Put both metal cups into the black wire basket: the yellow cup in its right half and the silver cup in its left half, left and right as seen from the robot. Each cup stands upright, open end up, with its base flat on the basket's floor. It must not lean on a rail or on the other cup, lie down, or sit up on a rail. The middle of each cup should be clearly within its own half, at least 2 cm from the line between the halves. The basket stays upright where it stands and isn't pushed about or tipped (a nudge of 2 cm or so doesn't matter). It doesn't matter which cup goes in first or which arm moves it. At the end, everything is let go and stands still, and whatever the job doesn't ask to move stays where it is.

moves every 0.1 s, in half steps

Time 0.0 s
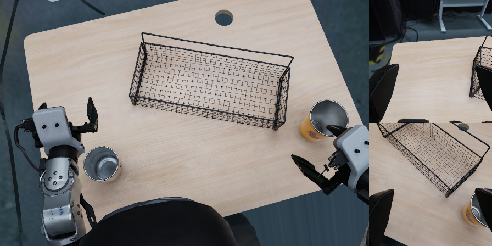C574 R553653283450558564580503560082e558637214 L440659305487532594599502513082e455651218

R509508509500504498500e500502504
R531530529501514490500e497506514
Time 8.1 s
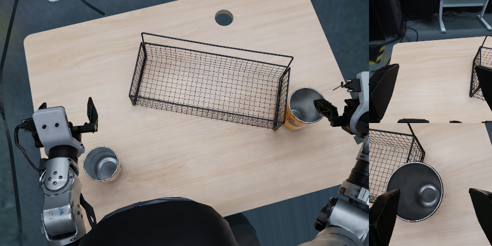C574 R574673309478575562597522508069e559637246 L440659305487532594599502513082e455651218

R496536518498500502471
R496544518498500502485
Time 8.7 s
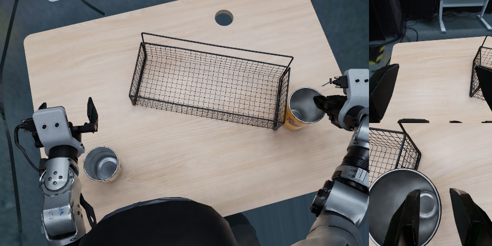C574 R573684315478576562597523507028e557635253 L440659305487532594599502513082e455651218

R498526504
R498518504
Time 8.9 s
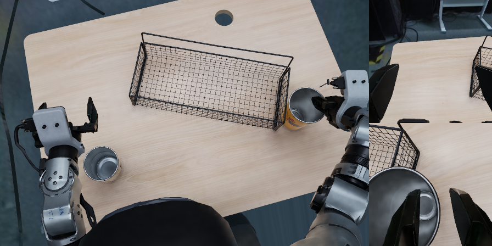C574 R573686315478576561597523507028e557634254 L440659305487532594599502513082e455651218

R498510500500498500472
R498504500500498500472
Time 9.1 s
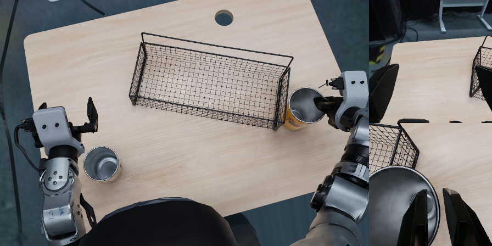C574 R573687315478576561597523507011e557634254 L440659305487532594599502513082e455651218

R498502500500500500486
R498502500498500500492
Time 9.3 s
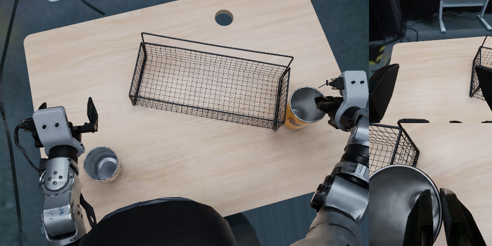C574 R573687315478576561597522507008e557634254 L440659305487532594599502513082e455651218

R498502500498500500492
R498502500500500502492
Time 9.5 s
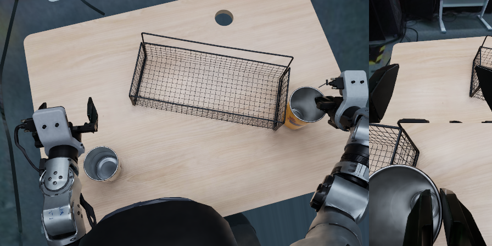C574 R573687315478576561597522507008e557634254 L440659305487532594599502513082e455651218

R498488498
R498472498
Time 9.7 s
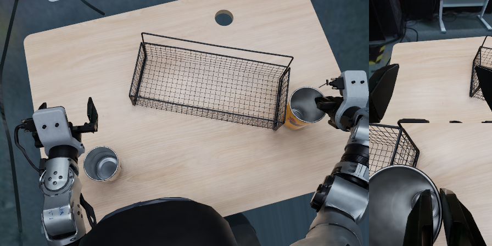C574 R573686315478576561597523507008e557634254 L440659305487532594599502513082e455651218

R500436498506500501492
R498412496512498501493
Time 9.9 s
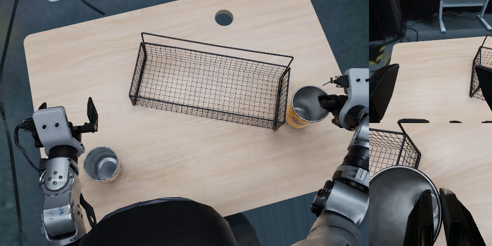C574 R573681315478575562597523507007e558635252 L440659305487532594599502513082e455651218

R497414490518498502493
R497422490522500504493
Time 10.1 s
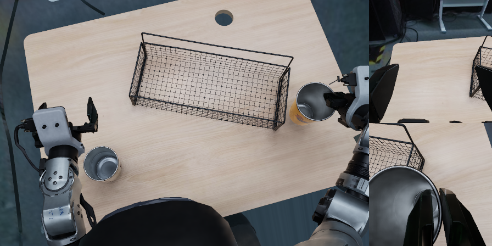C574 R573674313477572565597522509007e558637248 L440659305487532594599502513082e455651218

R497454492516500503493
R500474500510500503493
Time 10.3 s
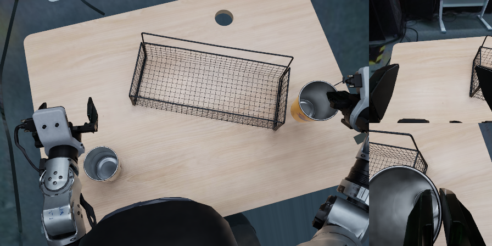C574 R573670313477569568597522510007e558637247 L440659305487532594599502513082e455651218

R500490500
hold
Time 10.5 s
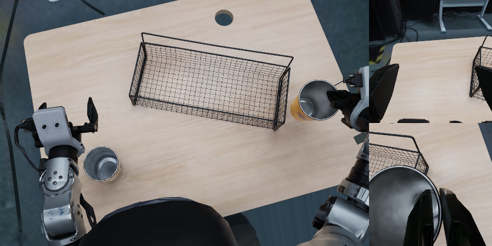C574 R573670313476569569597523510007e558637246 L440659305487532594599502513082e455651218

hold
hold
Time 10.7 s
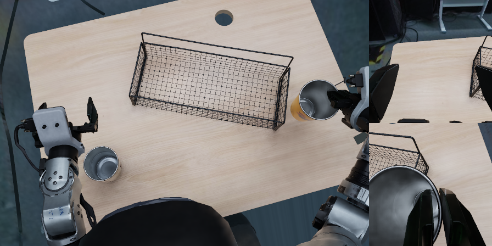C574 R573669313476568569597523510007e558637246 L440659305487532594599502513082e455651218

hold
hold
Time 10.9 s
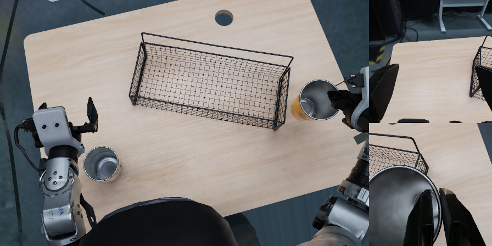C574 R573669313476568569597523510007e558637246 L440659305487532594599502513082e455651218

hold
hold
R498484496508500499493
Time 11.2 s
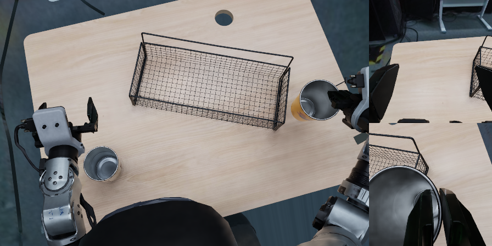C574 R573669313476568570597523510007e558638246 L440659305487532594599502513082e455651218

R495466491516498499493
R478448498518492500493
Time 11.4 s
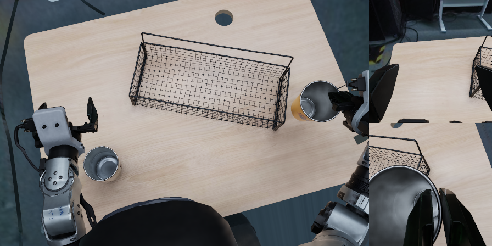C574 R572666312476565572597523512007e558639244 L440659305487532594599502513082e455651218

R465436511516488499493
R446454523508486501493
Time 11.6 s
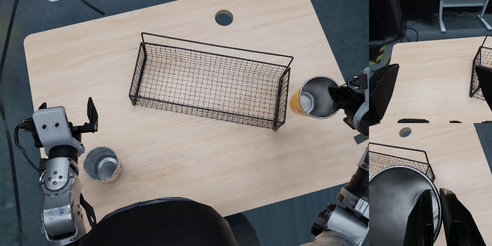C574 R569661313473561574596522516007e558639244 L440659305487532594599502513082e455651218

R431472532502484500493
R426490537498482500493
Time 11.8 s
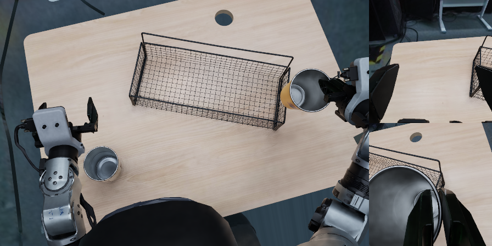C574 R563658316469560574595523522007e557638246 L440659305487532594599502513082e455651218

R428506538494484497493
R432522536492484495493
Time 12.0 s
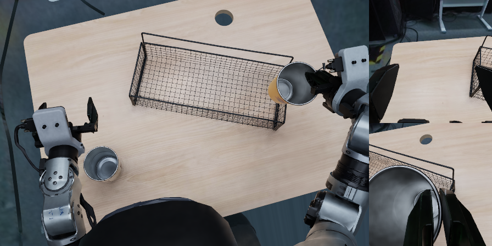C574 R556658319465560571593523527007e555638249 L440659305487532594599502513082e455651218

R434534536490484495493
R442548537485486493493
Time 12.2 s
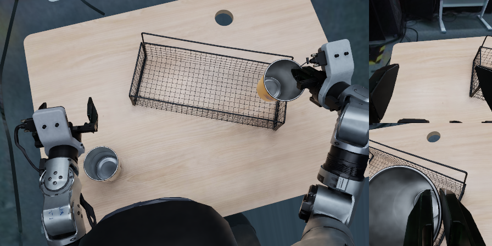C574 R551661323462562568592524530007e553638253 L440659305487532594599502513082e455651218

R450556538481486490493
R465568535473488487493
